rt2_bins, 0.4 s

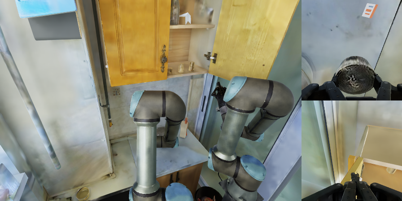R 415 -297 681, 80 -24 55, 31 95 -4, 0. L 555 179 146, 32 5 -95, -18 98 -1, 65. Camera -269 436 1055, 82 -31 -49, -35 -94 0

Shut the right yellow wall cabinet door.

0 121 111 125 127 120 119 255 119 143 127 128 128 130 184
